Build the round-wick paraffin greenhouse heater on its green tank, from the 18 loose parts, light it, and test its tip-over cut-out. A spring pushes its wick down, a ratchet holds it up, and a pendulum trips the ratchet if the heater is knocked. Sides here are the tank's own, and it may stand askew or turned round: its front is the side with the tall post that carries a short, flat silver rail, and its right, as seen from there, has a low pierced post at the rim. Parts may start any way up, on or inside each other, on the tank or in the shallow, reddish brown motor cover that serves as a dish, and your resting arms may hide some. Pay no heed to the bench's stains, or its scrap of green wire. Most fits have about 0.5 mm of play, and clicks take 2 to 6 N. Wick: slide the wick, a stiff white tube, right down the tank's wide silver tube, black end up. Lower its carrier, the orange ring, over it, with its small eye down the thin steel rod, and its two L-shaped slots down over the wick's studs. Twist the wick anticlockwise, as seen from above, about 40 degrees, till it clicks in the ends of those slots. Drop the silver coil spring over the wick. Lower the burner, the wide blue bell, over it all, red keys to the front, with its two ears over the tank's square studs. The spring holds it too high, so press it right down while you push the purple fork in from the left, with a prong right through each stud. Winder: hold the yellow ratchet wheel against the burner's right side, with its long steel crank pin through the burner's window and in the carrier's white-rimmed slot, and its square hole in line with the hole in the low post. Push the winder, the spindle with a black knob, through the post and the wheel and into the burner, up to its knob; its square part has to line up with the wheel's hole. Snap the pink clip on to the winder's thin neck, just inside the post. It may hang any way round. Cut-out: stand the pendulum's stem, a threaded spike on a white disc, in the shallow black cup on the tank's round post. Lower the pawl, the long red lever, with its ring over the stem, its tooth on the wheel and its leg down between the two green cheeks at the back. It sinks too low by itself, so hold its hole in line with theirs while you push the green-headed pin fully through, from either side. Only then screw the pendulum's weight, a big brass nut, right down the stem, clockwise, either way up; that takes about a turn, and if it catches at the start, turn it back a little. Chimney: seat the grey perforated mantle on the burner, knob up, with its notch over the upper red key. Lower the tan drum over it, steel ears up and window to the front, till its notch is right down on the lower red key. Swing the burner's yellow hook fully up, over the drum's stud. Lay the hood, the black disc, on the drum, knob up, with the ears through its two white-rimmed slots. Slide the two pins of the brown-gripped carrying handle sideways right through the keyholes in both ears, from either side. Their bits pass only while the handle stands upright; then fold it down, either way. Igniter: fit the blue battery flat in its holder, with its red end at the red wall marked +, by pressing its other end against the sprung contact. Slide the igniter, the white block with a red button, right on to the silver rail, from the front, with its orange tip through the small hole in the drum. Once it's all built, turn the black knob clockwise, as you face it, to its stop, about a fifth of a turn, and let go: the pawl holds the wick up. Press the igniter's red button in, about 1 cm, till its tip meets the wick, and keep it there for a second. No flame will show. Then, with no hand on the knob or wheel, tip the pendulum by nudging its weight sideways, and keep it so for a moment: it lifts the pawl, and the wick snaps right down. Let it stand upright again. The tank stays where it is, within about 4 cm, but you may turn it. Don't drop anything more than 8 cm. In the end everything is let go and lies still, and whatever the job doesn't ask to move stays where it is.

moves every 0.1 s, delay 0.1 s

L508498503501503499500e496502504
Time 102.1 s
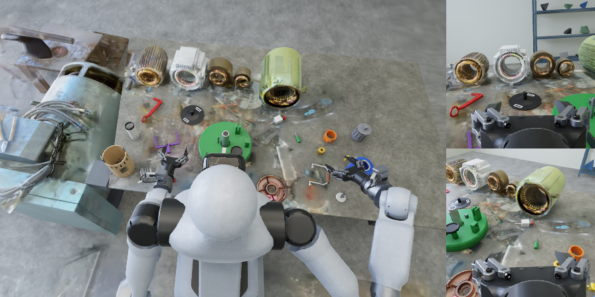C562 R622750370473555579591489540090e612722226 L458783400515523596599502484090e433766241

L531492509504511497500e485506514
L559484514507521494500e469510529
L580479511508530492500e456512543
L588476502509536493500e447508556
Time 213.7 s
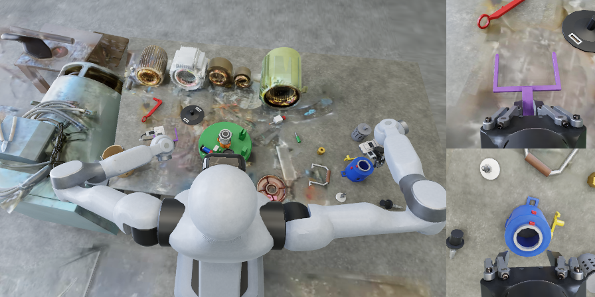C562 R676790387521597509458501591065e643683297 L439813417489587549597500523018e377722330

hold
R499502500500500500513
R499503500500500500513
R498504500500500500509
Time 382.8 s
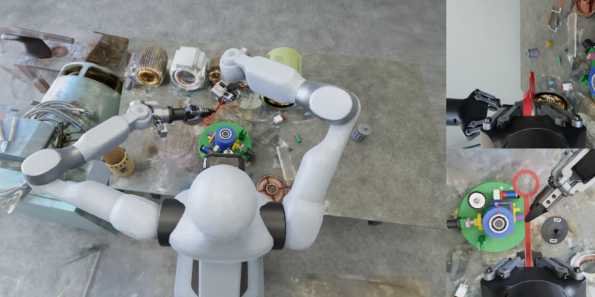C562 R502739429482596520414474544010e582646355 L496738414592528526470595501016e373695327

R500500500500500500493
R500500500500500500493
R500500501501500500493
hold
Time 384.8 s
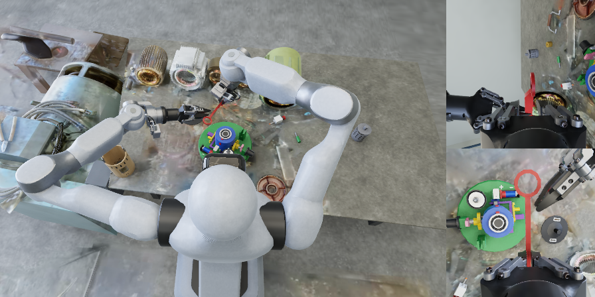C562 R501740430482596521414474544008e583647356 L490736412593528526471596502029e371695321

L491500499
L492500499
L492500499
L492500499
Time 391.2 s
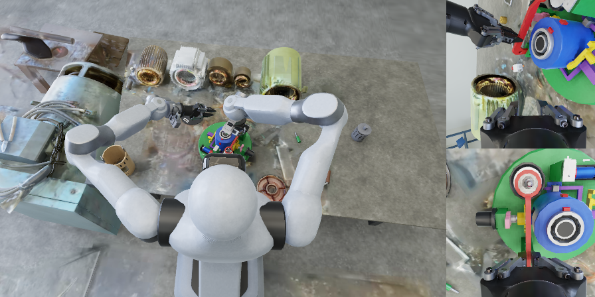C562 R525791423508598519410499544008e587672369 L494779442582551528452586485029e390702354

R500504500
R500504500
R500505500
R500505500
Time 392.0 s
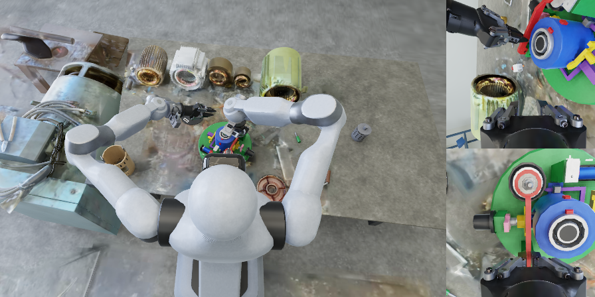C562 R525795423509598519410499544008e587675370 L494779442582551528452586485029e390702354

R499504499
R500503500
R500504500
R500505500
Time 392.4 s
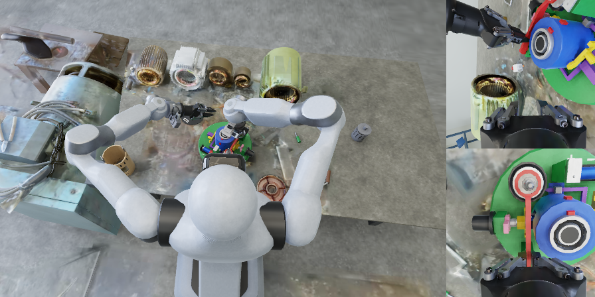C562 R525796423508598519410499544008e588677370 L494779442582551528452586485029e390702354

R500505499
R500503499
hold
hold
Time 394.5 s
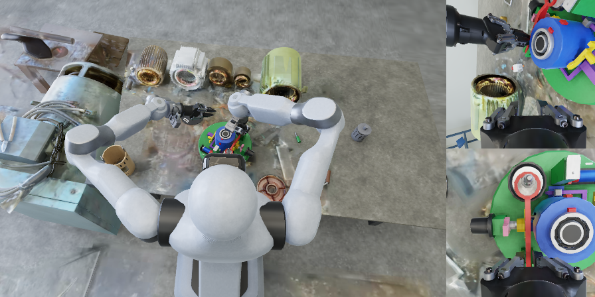C562 R525799423502600508410499545014e589680370 L494779442582551528452586485029e390702354

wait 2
R499480498
R498460496
R498469501
R499491502
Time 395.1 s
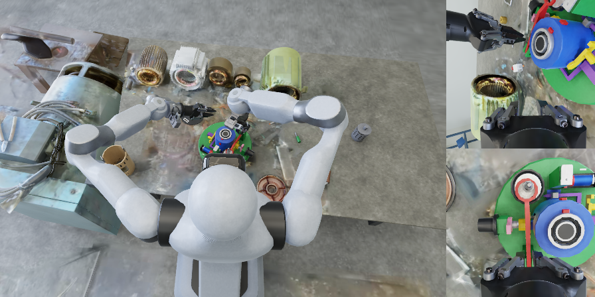C562 R525789423502600509410498545014e590677369 L494779442582551528452586485029e390702354

R501501499
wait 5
R503502498499502503500e507501497
R506505495497510511500e524503490
R512506494495521521500e543506480
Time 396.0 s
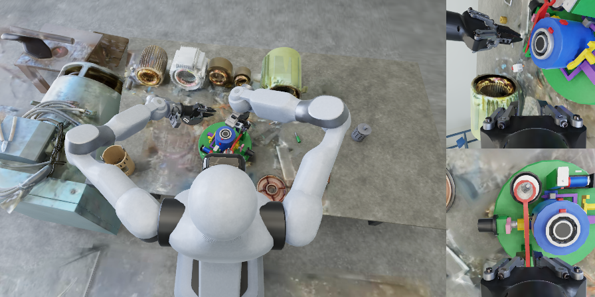C562 R525790421495600506414493550014e597677365 L494779442582551528452586485029e390702354

R518503497494530529500e558509468
R525497504495537533500e565513456
R533490513497542533500e564516448
R541487519499543530500e557517444
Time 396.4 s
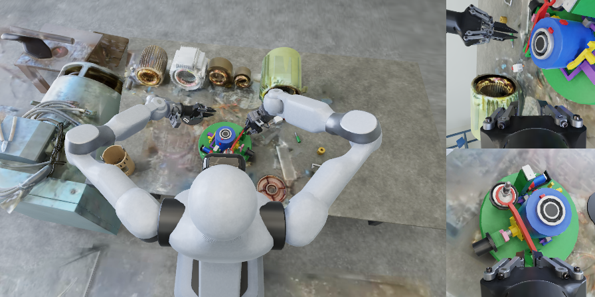C562 R535787425453587515463465586014e619681350 L494779442582551528452586485029e390702354

R546487520500540525500e545516446
R543491515500532519500e532514455
R529495508500519511500e518509472
R512498502500507504500e506503489
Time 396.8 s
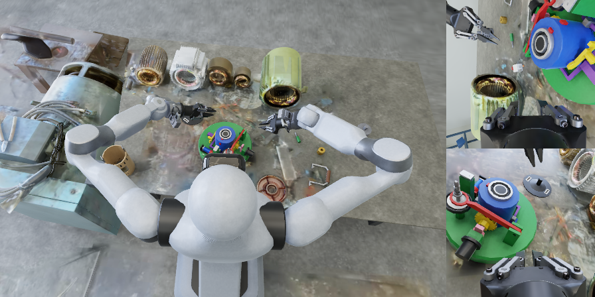C562 R553782432443572540516462591014e634686332 L494779442582551528452586485029e390702354

R502499501
R500498501
R500498502
R500499502
R500499502
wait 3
R505500502500503502500e502501496
R519501506499513508500e509507485
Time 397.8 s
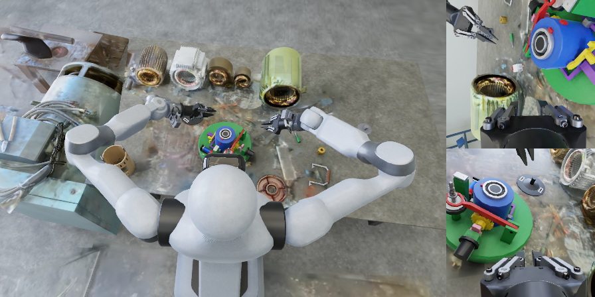C562 R554782432442570541519462591014e636688327 L494779442582551528452586485029e390702354

R541506508498526514500e516514468
R564515505497536518500e520519455
R583523498496543519500e519520447
R596530487494545516500e515519444
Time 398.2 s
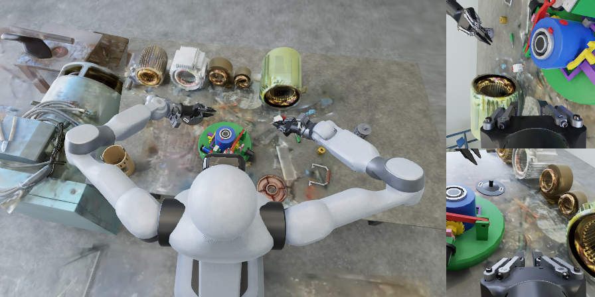C562 R576784436451559564562473574014e641693316 L494779442582551528452586485029e390702354

R593534475493541513500e510515448
R577531471494533510500e506511458
R548522476496521506500e503507473
R517509489498508502500e501502489
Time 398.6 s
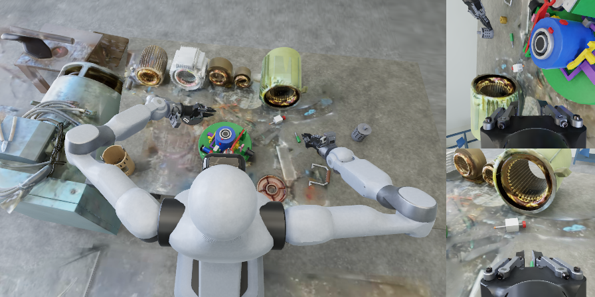C562 R613797426480559578595491530014e645698297 L494779442582551528452586485029e390702354

R501501497
R499499500
hold
hold
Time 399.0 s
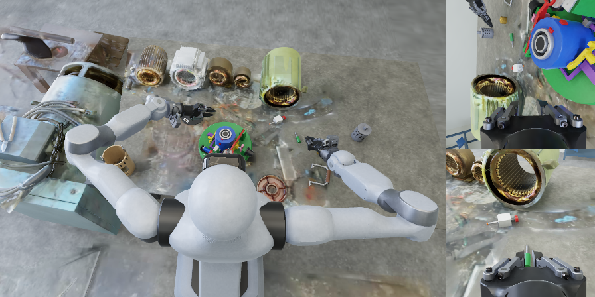C562 R615798425483559579596493527014e645699296 L494779442582551528452586485029e390702354

R500513501e499499511
R501540501e496500536
R502564497e492504553
R503558493e492508544
R504530494e496506520
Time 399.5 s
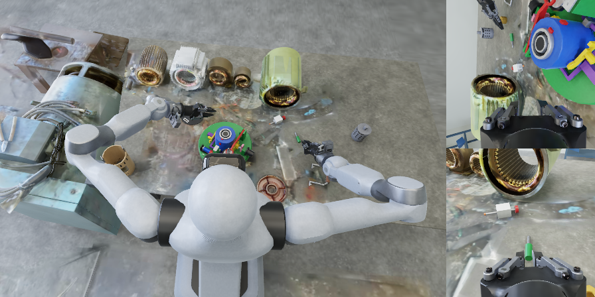C562 R614816425482559579596493527014e643699309 L494779442582551528452586485029e390702354

R504508498
hold
hold
hold
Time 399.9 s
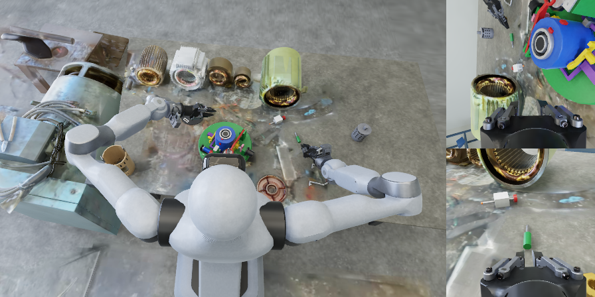C562 R615818424483559579596493527014e643701313 L494779442582551528452586485029e390702354

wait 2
R499500502500500500520
R498501504500501500520
R498501505501501500514
R499500505
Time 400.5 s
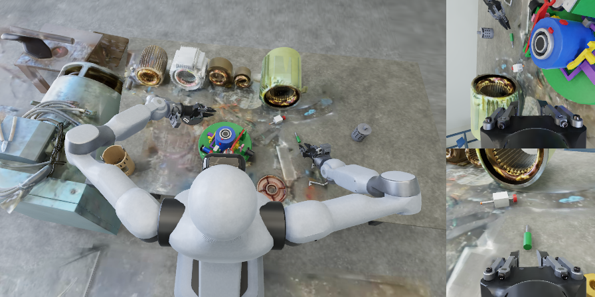C562 R614818426483559579596493526033e642701314 L494779442582551528452586485029e390702354

R500501504500502500500
R500500505
R498501504501501500500
R498501505
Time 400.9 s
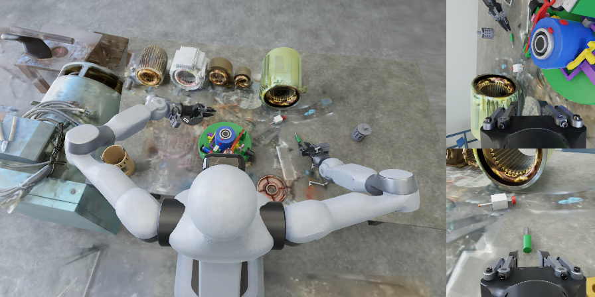C562 R614819427485559580597493524034e642701316 L494779442582551528452586485029e390702354

R499502504500501499500
R499500505
R498500504500501500500
R499501504501502500500
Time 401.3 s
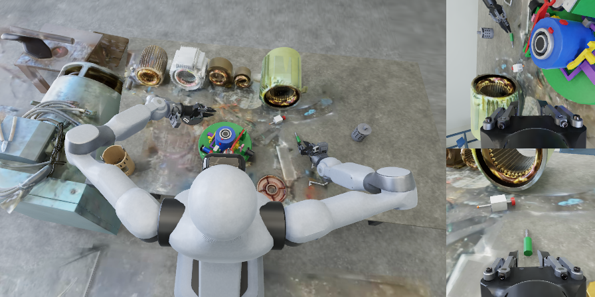C562 R614819429486558580597492523034e641702318 L494779442582551528452586485029e390702354

R500502504
R499503503
R500502504
R500502504
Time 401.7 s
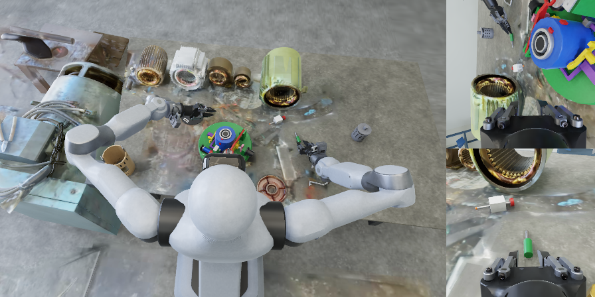C562 R613820430487558581597492521034e640702320 L494779442582551528452586485029e390702354

R500502504
R499502504
R499503504
R499503504
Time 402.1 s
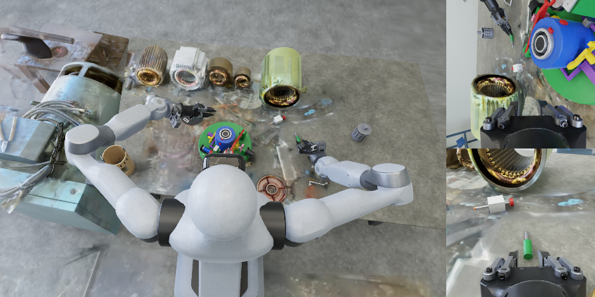C562 R613821432488558581597491521034e640703322 L494779442582551528452586485029e390702354

R500503504
R499502504
R499502504
R499502504
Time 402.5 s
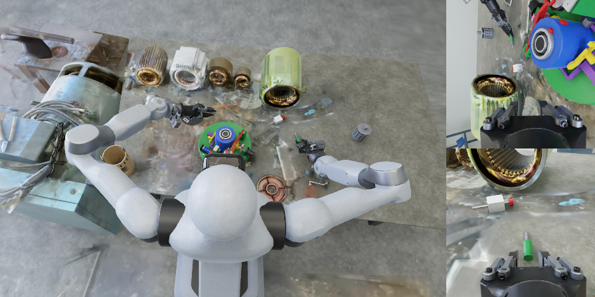C562 R613822434488558581597491521034e639704324 L494779442582551528452586485029e390702354

R500503504
R499503504
R499502503
R500500502500500500466
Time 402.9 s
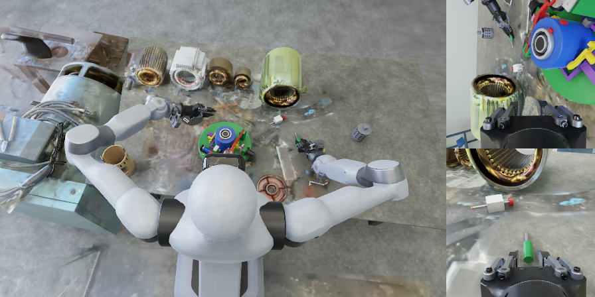C562 R613823435488558581597491521034e638705325 L494779442582551528452586485029e390702354

R500500501500500500466
R500500501500500500479
R500500500500500500485
R500500500500500500485
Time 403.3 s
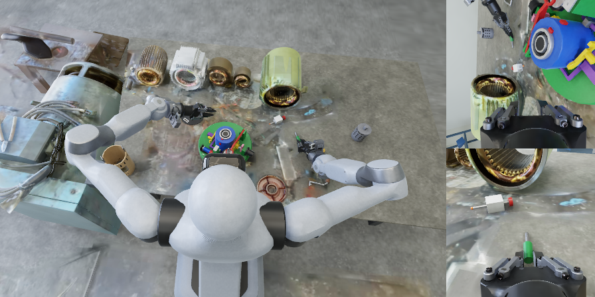C562 R613823435488558581597491521016e638704325 L494779442582551528452586485029e390702354

R499500500500500500485
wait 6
R500482500
R500465500
R501471503
R499489502
hold
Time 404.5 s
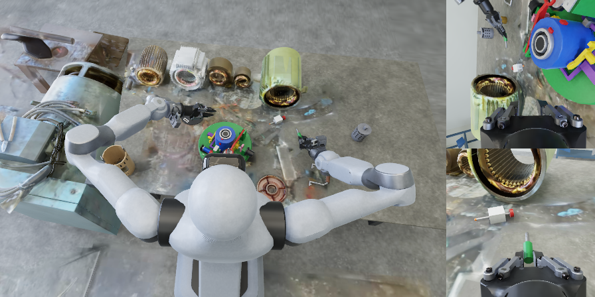C562 R612815435487558581597492521016e640701320 L494779442582551528452586485029e390702354

R502499500
hold
hold
hold
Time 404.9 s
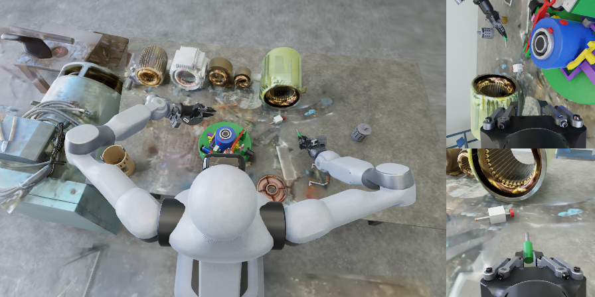C562 R613815435488558581597491521016e640701320 L494779442582551528452586485029e390702354

hold
L501499501e501500501
L504494502499499498500e501500501
L509488503499498495500e501499501
L513481504498496492500e501499501
L517475504497495489500e501499501
L519470506497494488500e501499501
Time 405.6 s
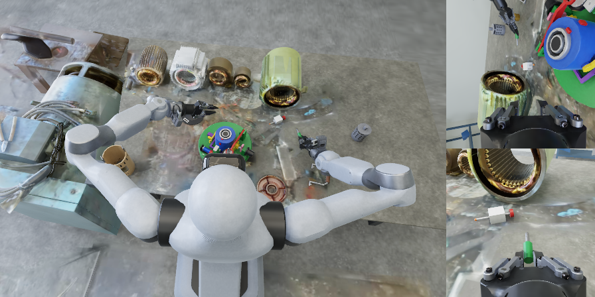C562 R613815435488558581597491521016e640701320 L498774443585544530461590480029e390702354

L520466508496493486500e502499502
L520461509495493484500e502499502
L518461510494491483500e502499502
L516459513493490482500e502498502
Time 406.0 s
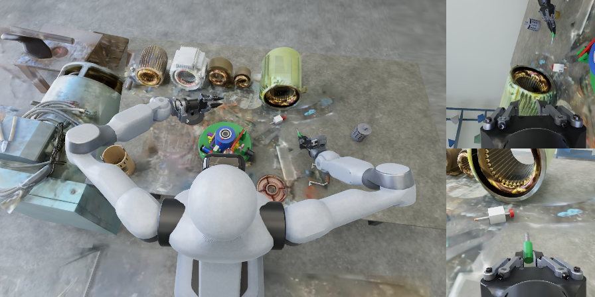C562 R613815435488558581597491521016e640701320 L507758448588525540488594468029e391702355

L514461512491490482500e502498502
L510461514490489482500e502498502
L507464514489489482500e502498502
L505469514487488482500e502498502
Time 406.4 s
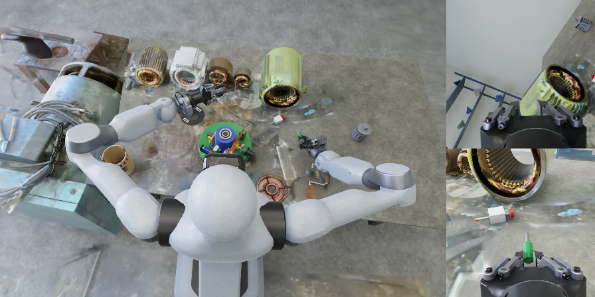C562 R613815435488558581597491521016e640701320 L511742453585508553520586454029e391701355

L502475514486488482500e502498502
L501481512485488483500e502498502
L498488511483488485500e502498502
L499493508483489485500e502497502
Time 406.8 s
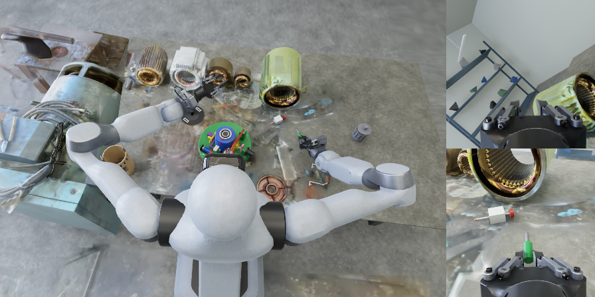C562 R613815435488558581597491521016e640701320 L511735459575503566547567443029e392701356

L499499506482490486500e503497503
L500508501481491488500e502498502
L500511498481491489500e502498502
L502516493480492491500e502498502
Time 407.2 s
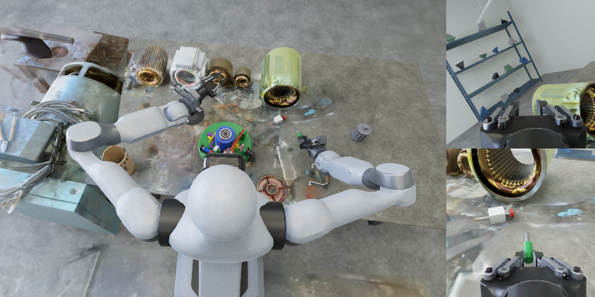C562 R613815435488558581597491521016e640701320 L510737461563511577570534437029e392700357

L504518489480493492500e502498502
L506519486480494493500e502498502
L508522482481495494500e502498502
L509521480482496494500e502498502
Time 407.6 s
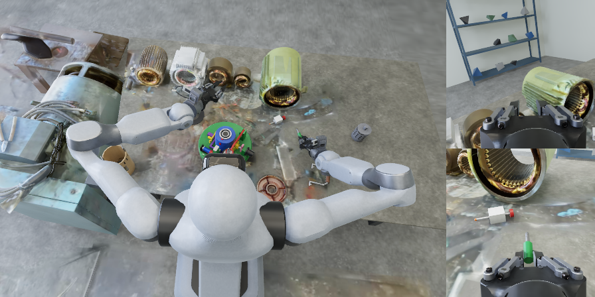C562 R613815435488558581597491521016e640701320 L511744457557527577578510439029e393699357

L509521477483498496500e502498502
L509518477485498497500e501498501
L509516477486498497500e502498501
L510515477487499498500e501499501
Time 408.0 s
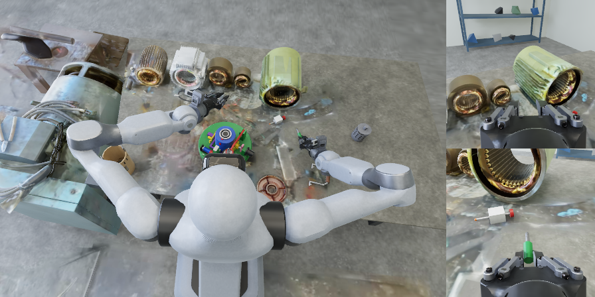C562 R613815435488558581597491521016e640701320 L514753448556543571581490443029e393699358

L508511480490500498500e501499501
L507508484492500498500e501499501
L504507488494500500500e501499501
L503502493e501499501
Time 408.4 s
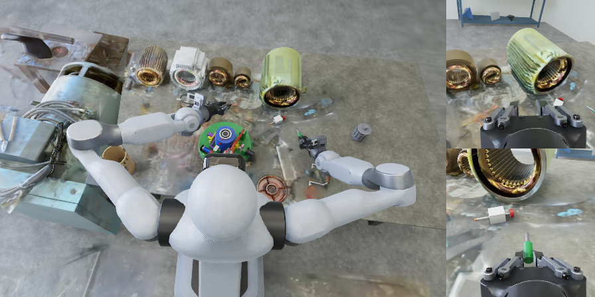C562 R613815435488558581597491521016e640701320 L516758440556553564582479446029e394698358

L503499497e500499500
L502499499
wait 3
L502503498498500500500e502500502
L506514490493498503500e509499508
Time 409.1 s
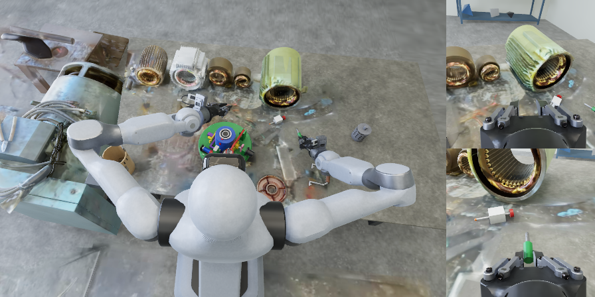C562 R613815435488558581597491521016e640701320 L517758439556553564581479446029e395698359

L509527479488497509500e518497516
L514534465484498513500e526496521
L513537453482500516500e531495523
L510535444483502519500e534494523
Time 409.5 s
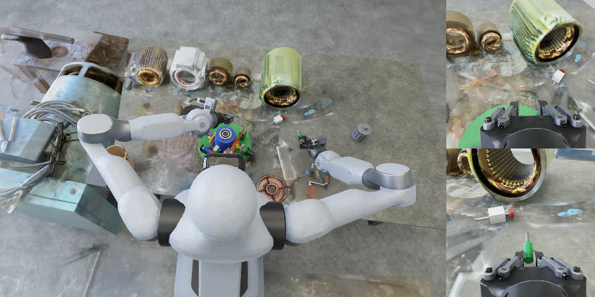C562 R613815435488558581597491521016e640701320 L520771428544573553587481454029e403697365

L504529442485504520500e535494521
L501521445487506519500e532495517
L498513458491506515500e525496513
L500506475495505509500e516498507
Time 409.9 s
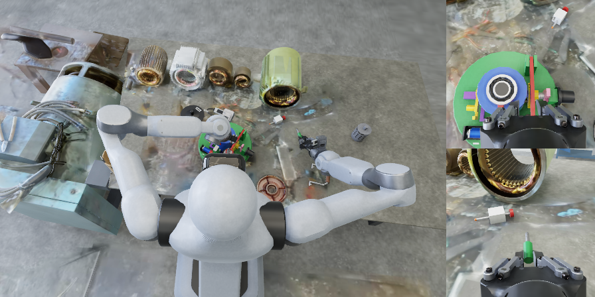C562 R613815435488558581597491521016e640701320 L521783405522592533588497452029e415695373

L499502492498502504500e506499503
L500499500
L500499502
hold
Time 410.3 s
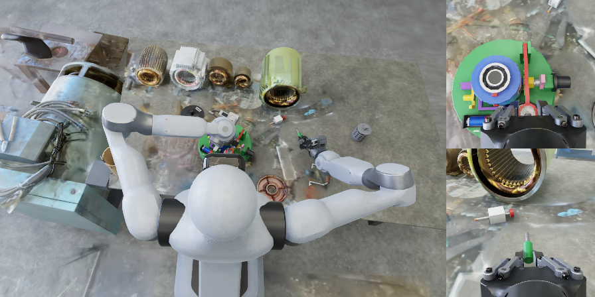C562 R613815435488558581597491521016e640701320 L521784401517594530586500449029e419694374

hold
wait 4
L501502502500500500485
L502504504500500499485
L503505504500500499490
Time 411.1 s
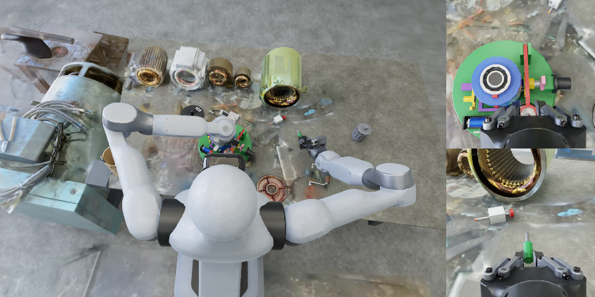C562 R613815435488558581597491521016e640701320 L521784402517594530586500449021e419695374

L503506504
L503506504
L503507504e505495502
L503507504e506493502
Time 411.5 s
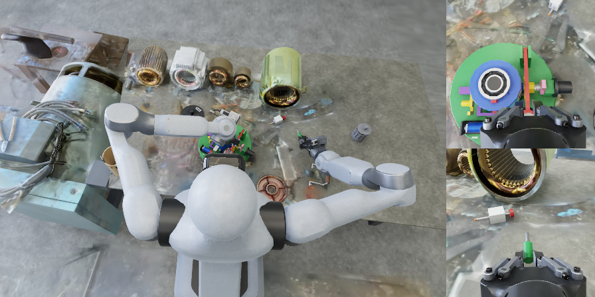C562 R613815435488558581597491521016e640701320 L523786403518594529586499449015e421695375

L501504505
L501505504
L502507503
L501509501
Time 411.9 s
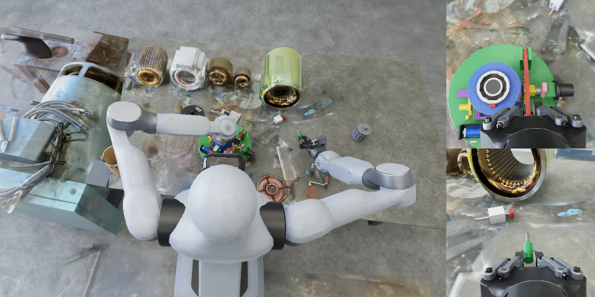C562 R613815435488558581597491521016e640701320 L524788405518594530586500449015e423694376

L501509501
L501508502e504496501
L502508502e505494501
L500507503
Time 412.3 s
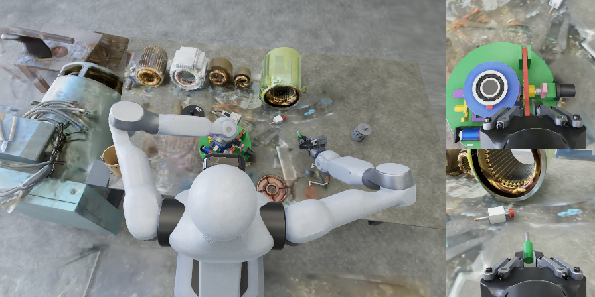C562 R613815435488558581597491521016e640701320 L524791406518594530586499449015e424695376

L501507502
L501508502
L501507501
L500504500500500499485
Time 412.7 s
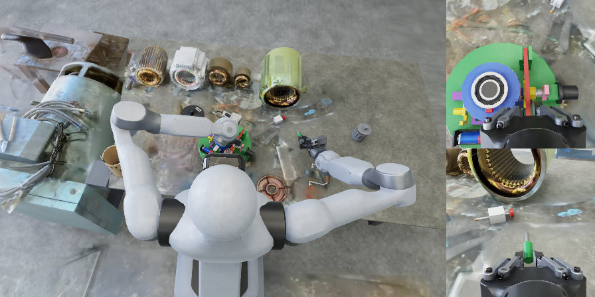C562 R613815435488558581597491521016e640701320 L524793407518594530586500449015e425695377

L501502499500500499485e503492500
L500502499500500500493e504490501
L499501499500500501493
L499501499500500500493
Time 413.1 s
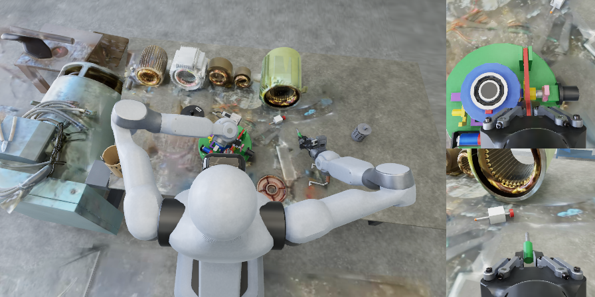C562 R613815435488558581597491521016e640701320 L525793407518593530586500449008e426693377

L499501499
L499501499
L500501499
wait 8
L499500498504500498493
L498498498508501496493
L496500496509502496493
